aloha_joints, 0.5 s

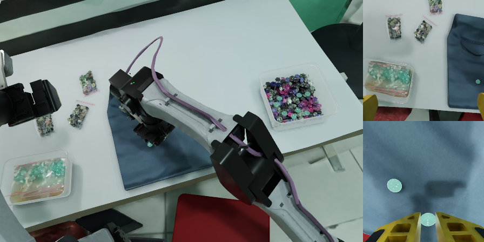R joints 52 140 129 -77 0 0, 293 153 58, 2 3 -100, 80 -60 0, 13. L joints 34 77 98 -84 5 10, 239 372 304, 43 19 -88, 38 -92 -1, 94. Camera 3 -3 725, 45 14 -88, 6 -99 -12
[0.591, 1.342, 1.712, -1.459, 0.090, 0.180, 1.00, 0.914, 2.441, 2.254, -1.347, -0.001, -0.007, 0.14]

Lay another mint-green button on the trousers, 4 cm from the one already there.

[0.591, 1.342, 1.712, -1.459, 0.090, 0.180, 1.00, 0.917, 2.447, 2.201, -1.281, 0.005, 0.005, 0.09]
